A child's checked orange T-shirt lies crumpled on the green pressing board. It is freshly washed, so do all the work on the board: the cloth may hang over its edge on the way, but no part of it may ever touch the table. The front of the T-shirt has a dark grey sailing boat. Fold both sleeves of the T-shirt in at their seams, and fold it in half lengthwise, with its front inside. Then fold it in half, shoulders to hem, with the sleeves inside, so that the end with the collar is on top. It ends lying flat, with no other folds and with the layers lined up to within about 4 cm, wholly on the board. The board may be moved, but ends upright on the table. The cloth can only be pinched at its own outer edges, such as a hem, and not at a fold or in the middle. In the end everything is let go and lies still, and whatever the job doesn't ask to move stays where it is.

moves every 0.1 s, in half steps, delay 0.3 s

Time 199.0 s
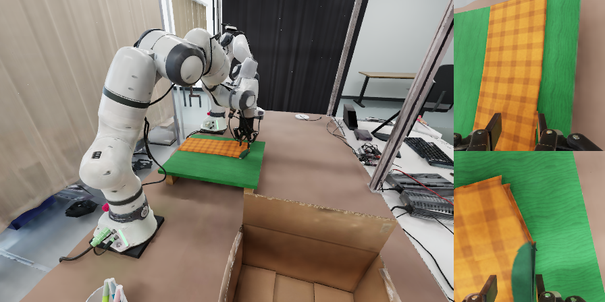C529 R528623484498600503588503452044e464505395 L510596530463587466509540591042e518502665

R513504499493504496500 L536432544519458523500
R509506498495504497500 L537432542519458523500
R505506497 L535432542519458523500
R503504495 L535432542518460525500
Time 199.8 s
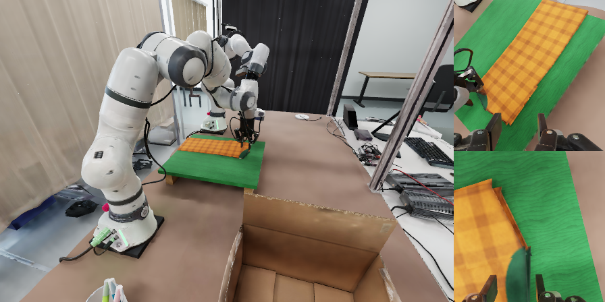C529 R530625485500600501587500450044e465506397 L529576538464584459459526588042e507505676

L523444533517466521500
L513454528515472520500
L499470520513484516500
L496478517513488514500
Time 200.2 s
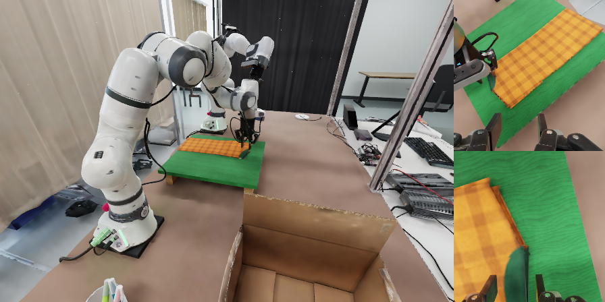C529 R530625484500600500587500450044e465506397 L537566543466583456438516577042e503505678

L492480515511490513500
L493482513511490513500
L493484513512492511500
L493486513512494511500
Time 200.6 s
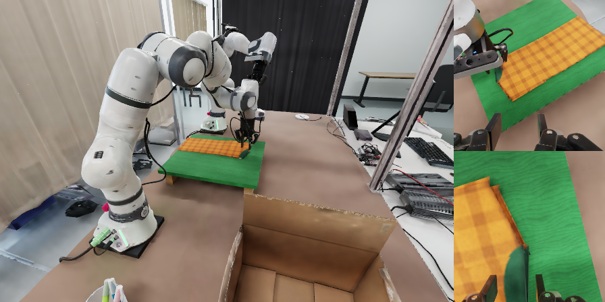C529 R530625484500600500587500450044e465506397 L542560545466582454429510569042e500505679

L491486512512494509500
L491486512510494509500
L489488512510496509500
L485492509508498508500
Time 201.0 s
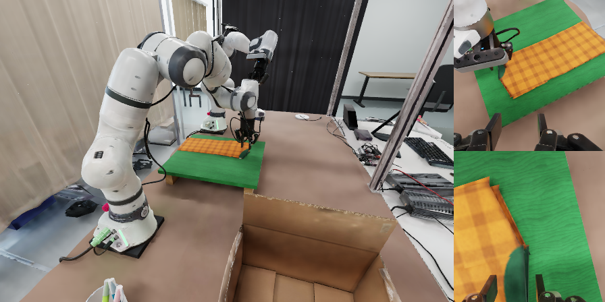C529 R530625484500600500587500450044e465506397 L544558546467582453424506565042e500505678

L482496508508502508500
L478500505508504508500
L478500505509504506500
L478500505509504506500
